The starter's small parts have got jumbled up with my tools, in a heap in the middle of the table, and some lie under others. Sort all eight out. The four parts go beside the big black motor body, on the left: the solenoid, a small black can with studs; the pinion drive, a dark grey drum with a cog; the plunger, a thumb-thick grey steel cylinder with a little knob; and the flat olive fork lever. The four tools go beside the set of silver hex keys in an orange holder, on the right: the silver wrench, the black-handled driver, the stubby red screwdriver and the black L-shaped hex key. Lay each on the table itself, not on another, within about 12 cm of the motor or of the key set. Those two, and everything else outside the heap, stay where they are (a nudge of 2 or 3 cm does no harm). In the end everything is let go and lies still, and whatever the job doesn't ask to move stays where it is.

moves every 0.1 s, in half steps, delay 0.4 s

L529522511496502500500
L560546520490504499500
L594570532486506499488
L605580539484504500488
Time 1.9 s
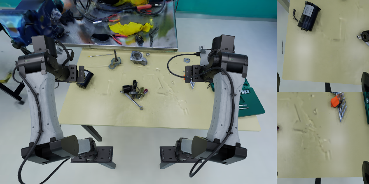C559 R564633352502587549600499498098 L427633350497587549600502503099

L606584547486498499484
L606586551486496499490
L606584553488494497486
L610584555488496497491
L610584553488496497486
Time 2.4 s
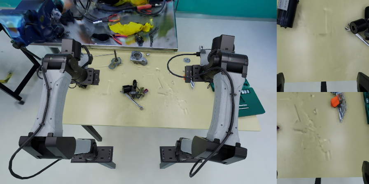C559 R564633352502587549600499498098 L447647354502592538600501492083

L614586550488498497490
L616584550487500495486
L618576554489500493491
L623572555489502491486
L626572551489502491490
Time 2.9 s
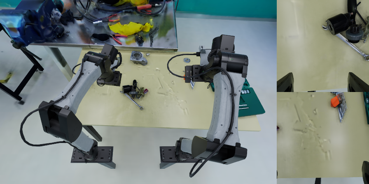C559 R564633352502587549600499498098 L468664362503597526599500488063

L623574545489502491492
L619572538489502493500
L579544524493500493500
L539518510495498494500
L510496499
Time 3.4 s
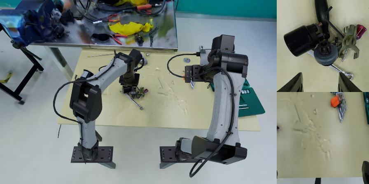C559 R564633352502587549600499498098 L494685372505599515599498483042

L502490502
L502490502
L502490500
L500494498
L498498496
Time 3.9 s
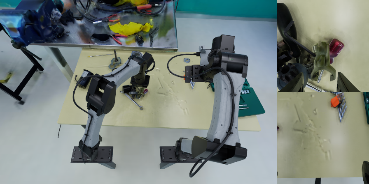C559 R564633352502587549600499498098 L504692375507599512598496482041

L498500496
hold
hold
hold
hold
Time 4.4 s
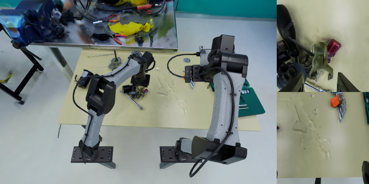C559 R564633352502587549600499498098 L505691375508599512598494483041

L501522508
L504542516
L504558516
L505568514
L505562508
L505550506
L504538504
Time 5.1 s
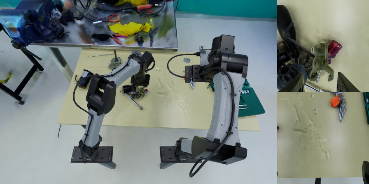C559 R564633352502587549600499498098 L505692376508599512598494483041

L502532502
L502528500
L500526498
L497524494
L497522494
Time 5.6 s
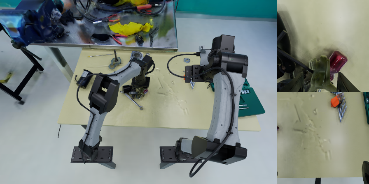C559 R564633352502587549600499498098 L505700378508599512598494484041

L497522494
L497522494
L497520494
L500512496
hold
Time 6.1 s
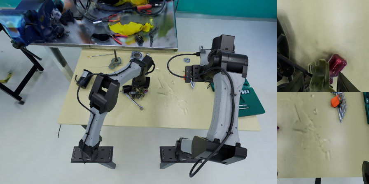C559 R564633352502587549600499498098 L506700378508599513598494483041

hold
hold
hold
L500498500500500500460
L500498500500500500460
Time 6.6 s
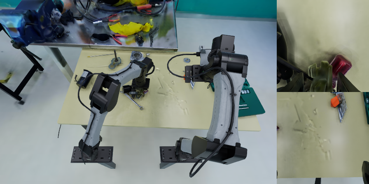C559 R564633352502587549600499498098 L505703377507599511598494484041

L500498500500500500475
L500498500500500500475
L500498500500500500475
L500476500
L500456500
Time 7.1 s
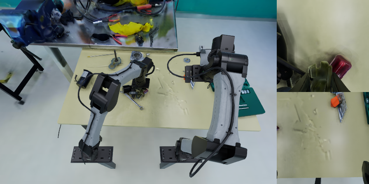C559 R564633352502587549600499498098 L505703377508599511598494484027

L502418500
L502386500
L498408496
L493444489
L488480481494500505490
L490484483
L495482492
L498482496
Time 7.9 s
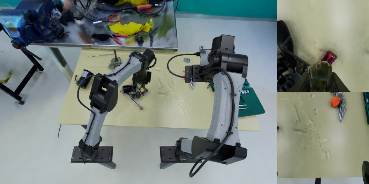C559 R564633352502587549600499498098 L507690380509599514598493483027

L500482498
L500482502
L502482504
L502482504
L502484504
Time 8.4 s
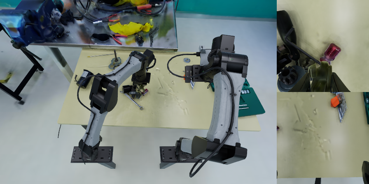C559 R564633352502587549600499498098 L505690377506599509599495484027

L500488502
L500496502
hold
L500504500
L500504500
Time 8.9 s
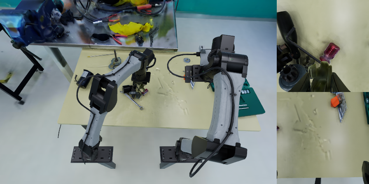C559 R564633352502587549600499498098 L505688378507599511598495484027

L500504500
L502504500
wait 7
L472484505500520502490
L445466508500540504490
L409472516501566506490
L383478520501582506490
R471526513494492499494 L375494517503596506490
R442552524488484497494 L380516507499604508490
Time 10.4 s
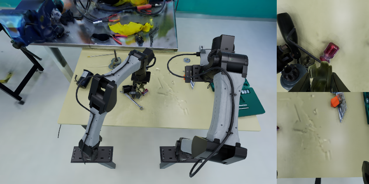C559 R564633352502587549600499498098 L504688378507599511598495480027

R412582540479474494482 L388530504497610508490
R401600549473472495485 L394530509498612504490
R399608557473472493478 L392532509498612502490
R399608557475472493485 L390538510498614502490
R397606557479472494477 L392546507496614500490
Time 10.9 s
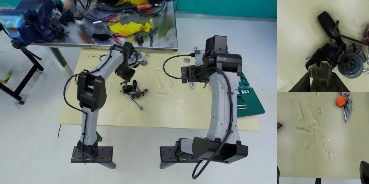C559 R556639354497589545600499508086 L478686384507599507576499435027

R395604555479470496485 L396554505492614501490
R393606554480470498478 L400568507492606499490
R391608552478468500485 L402570508492596497490
R387600554480464504477 L424578504493570495490
R381594557483462508485 L446584504493546493490
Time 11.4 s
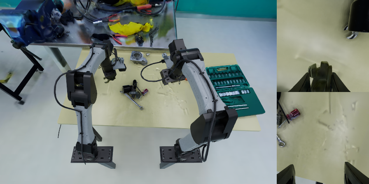C559 R533660364491596526595500532050 L453689390508600505525503403027

R383590551485464510487 L477580496493528493490
R386590544487468507494 L499578490493518493490
R424560522490478505500 L511568487491512493490
R458530506492488505500 L511558489491508493490
R487504495494494503500 L511546489493504493490
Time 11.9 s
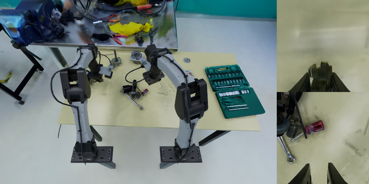C559 R512682376488599510586506550019 L435700394508600501488502401027

R495496494496496502500 L512540485491504493490
R497500492496496500500 L512534481489502493490
R499504490494496501500 L512528483489502493490
R501504490494496501500 L512528481489502493490
R501504492 L512528481489502493490
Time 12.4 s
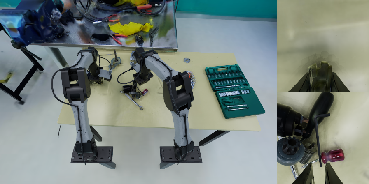C559 R502689380484598508582509556016 L435706394508600502485503401027

R501504494 L510526481489502493490
R500504496 L506520485491502495490
R500504498 L505510489
R500506500 L501502492
R502504500 L501500494
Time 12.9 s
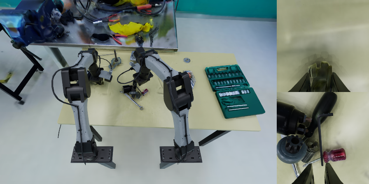C559 R502689379484598506581510558016 L436707393509600500485502401027

L499500494
L499500494
L498500496
L500500498
hold
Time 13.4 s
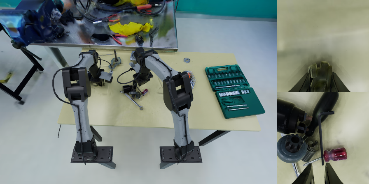C559 R502690379484599505581511558016 L437709392511599498484500401027

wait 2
R494522505 L498500500500500502516
R491544509 L498500500500500502516
R489560509 L496468500500500502514
R489570509 L494434503
R489564507 L493394507
R487554507 L491362513506500501500
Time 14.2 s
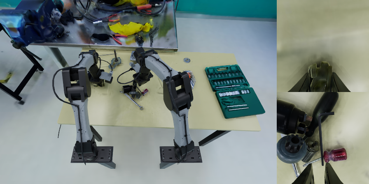C559 R502690379484598505581511558016 L437709392512599497484499401034

R487540507 L492392505
R486534505 L495434492
R486526503 L496474482
R490524499 L497480490
R492518499 L496482500
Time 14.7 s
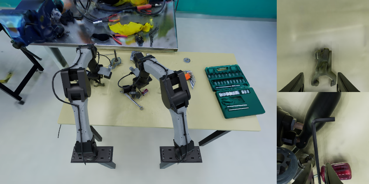C559 R501702380484599504581511558016 L437694395511599499483501401041

R494516497 L494482505
R494514497 L495482507506500501500
R493512495 L495482507506500501500
R495512494 L495482507506500501500
R495512494 L497484506506500501500
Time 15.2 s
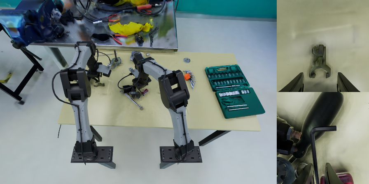C559 R500704381483598506581510558016 L437693392512599494483496402041

R495510494 L497484506506500501500
R498508496 L496488504
L498492504
hold
L498502502
L500504502
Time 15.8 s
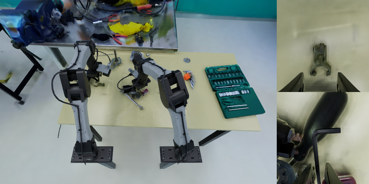C559 R499705381484599505581511558016 L436691392512599496483498402041

L500504502
L500504502
hold
hold
hold
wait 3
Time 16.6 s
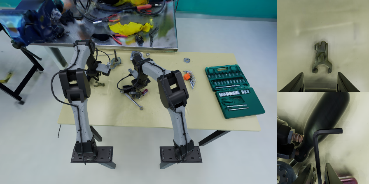C559 R499706381484599505581511558016 L436690392511599497483499401041

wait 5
R502500500
R502502500
R502502500500500500484
R500502500502500500484
hold
hold
hold
hold
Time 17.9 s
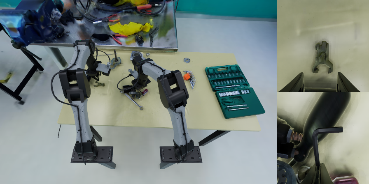C559 R499706380484599504581511558003 L436690393511599498483500401041

R500476498
R500450498
R498406500
R498364502
R496380504
R501416494
R508454483
R506468485
R501468494
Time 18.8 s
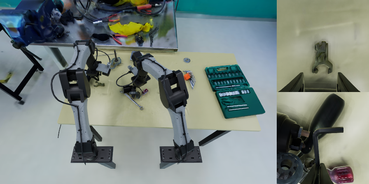C559 R498697382484599505581511558003 L436691392511599497483499401041

R500468500
R496470504506500503497
R497476506506500503497
R496488504
hold
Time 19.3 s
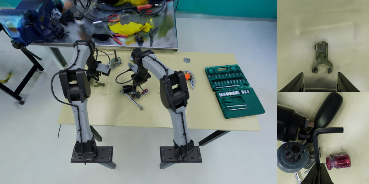C559 R500692380485599502581511557003 L436691392511599497483499401041

R498506502
R498506500
R498506500
R500506502
R498506502
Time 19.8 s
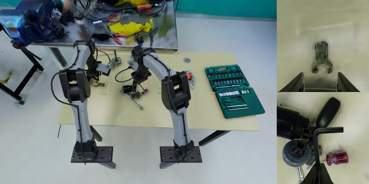C559 R499688381483598506581511558003 L436691392511599497483499401041

R500506502
R500506502
R500506500
R500506500
R500506500
R500506500
R500506500
R500506498
R500506498
R500506498
R543510506499482494497 L527498487500474502500
R588514511501464492497 L554496474502446504500
R632520516503440488497 L575486468506424503505
R665518523504422483497 L590462480519414506505
R670508526508408485497 L590452493527406505507
R663504519508396485497 L582458493526400503505
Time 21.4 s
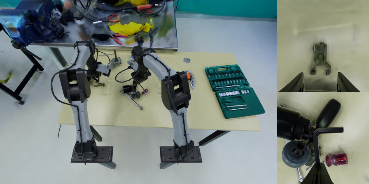C559 R501689381484599505577510563003 L438694388511599493492494401041

R660510511504390483497 L578468492524396501506
R658514507500388484497 L578472492522396498500
R651528506496396484497 L580472492524396495506
R644542507493406487497 L581468489525396493500
R607564503491432491497 L581466489525394491506
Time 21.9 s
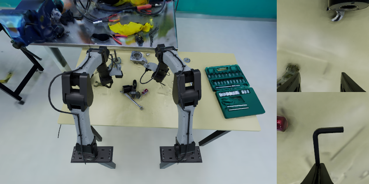C559 R535693388491600504543500590003 L456691379507600502540499408051

R572576500493454495497 L581466489527394489500
R536568498496472498497 L579468490527394487506
R512562495496482498497 L579472488527394485500
R504548496496490500497 L581484485527406485500
R504540496496494500497 L583494483527418485500
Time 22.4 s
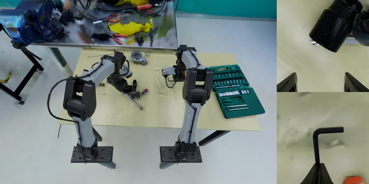C559 R563701390497600501500499600003 L474690371502599511583504444059

R503528494496496500497 L556494496523442488500
R503522490494496501497 L527484511519460490500
R503518488494498501497 L507476525517474492500
R503516486492498501497 L499476526516482496500
R503516486492498501497 L499476524514490497500
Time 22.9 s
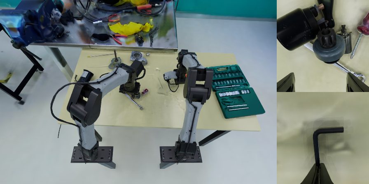C559 R564708390498600502493498600003 L490692363499598518599504485063

R502516484492498501497 L500478522514492499500
R502514484492498501497 L500478520512496499500
R503510486492498501497 L502480516510498499500
R501504492 L503484510508500497500
R499500494 L505488508
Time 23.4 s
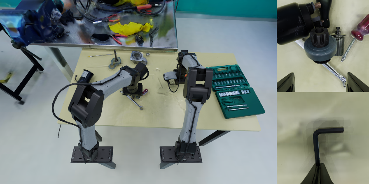C559 R564709391498600502492497600003 L492692363498598522600502498063

R500496498 L504494504
hold
R500496502
R500496504
R501496506
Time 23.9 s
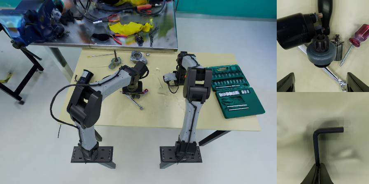C559 R564711389498600499491501600003 L492689365499596527600502499063

R500498504
hold
hold
hold
R500500502502500500516 L501522508
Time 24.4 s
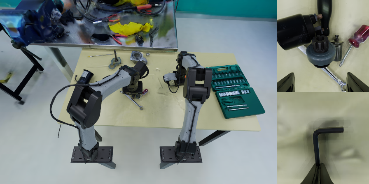C559 R564710389498600498491501600003 L492689365499596527600502499063

R500500502502500500516 L499542514
R500468502502500500512 L500558518
R500436502 L496576515494500503500
R500394502 L493584507490502505500
R500366498 L494580503490502505500
R501392488 L494568501492502505500
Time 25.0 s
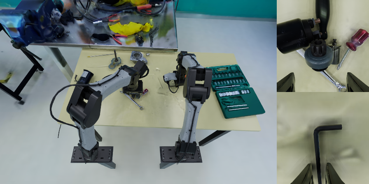C559 R564710389498600498491501600018 L493690368501595530600499500063

R500430478 L496558498494502503500
R499464472 L493550495492502503500
R498472480 L493542491492502505500
R501472490 L493538491490502505500
R499472494 L493536487490504505500
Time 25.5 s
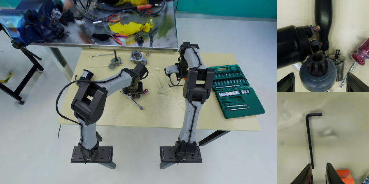C559 R564696392498600501491499600018 L493698370500596529600500501063

R500474496 L491536487490502505500
R500476500 L491536487490502505500
R500486500 L493532487490502505500
L495522488492502503500
R500506500 L497508494
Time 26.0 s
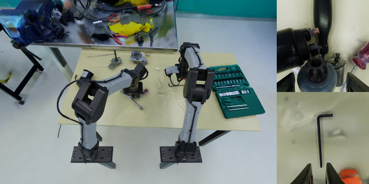C559 R564694389497600498491502600018 L493699371500595530600500500063

R502506500
R500506500
R500506500
R500506500
R500506500
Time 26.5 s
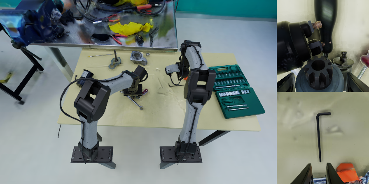C559 R564691389498600500491500600018 L492704370499596526600502499063

R500506500
R500506500
R500506500
R500506500
R500506500
R500506500
R500506500
R500506500
R500506500
R500504500
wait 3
L502498500502500500460
L502498500502500500460
L500498502502500500460
L500498500502500500460
L500498500502500500460
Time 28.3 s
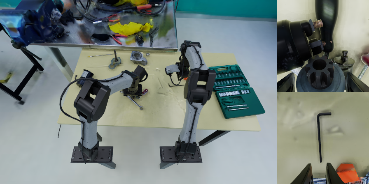C559 R564691389498600500491500600018 L492704369499597526600501499049

L500476502
L500454502
L500412502
L505372508
L510380517510500495490
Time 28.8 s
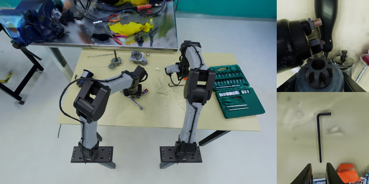C559 R564691389498600500491500600018 L492704369499597526600501499050

L510410515510500495490
L502454504
L500480500
L503480508
L507478513506500497490
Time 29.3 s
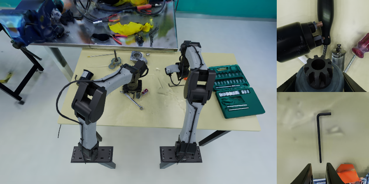C559 R564691389498600500491500600018 L492690370499597526600501499050

L510478515508500497490
L507484513508500497490
L503492508
L501496506
L501496506
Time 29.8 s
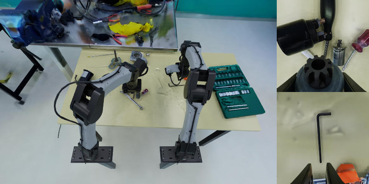C559 R564691389498600500491500600018 L491689369498597524600502499050

L501496506
L500496504
L500496502
hold
hold
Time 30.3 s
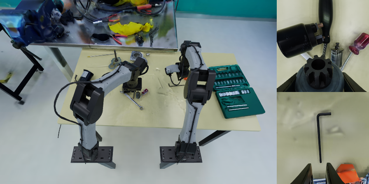C559 R564691389498600500491500600018 L492688369498597525600502499050

hold
hold
hold
hold
hold
hold
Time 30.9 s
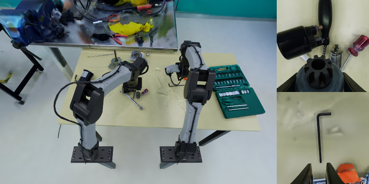C559 R564691389498600499491500600018 L492688370498596526600502499050

hold
R483498496500528500500 L466496500498494500490
R465498492498556500500 L430488501498490500490
R448494487500580500500 L386494504498484500490
R437484491502592498500 L356504509498478500490
R433476491506598497505 L350520510496478498490
R437464497510602497505 L356530511496480498490
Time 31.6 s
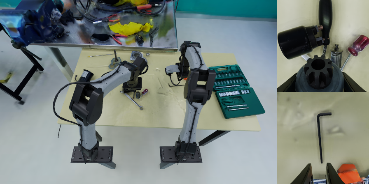C559 R563692389498600498497502600018 L490687370498596527600502501050

R441458494512604497506 L363534515498484496490
R441454498514606495500 L367532516500484496490
R439454496514606497505 L371530518501486494490
R437456497512606497500 L373530519502486496490
R439458496512606497500 L389540518502492496490
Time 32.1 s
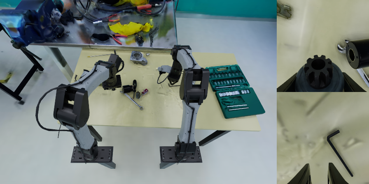C559 R551696385498600493552507585023 L456689372491597524597504522050

R439458496512606497500 L403552516
R439458494512606497506 L441572512497506494490
R439456492512606497506 L471586509495508492490
R439456492512608499506 L497582506495510492490
R439456490512608499500 L509570507497510492490
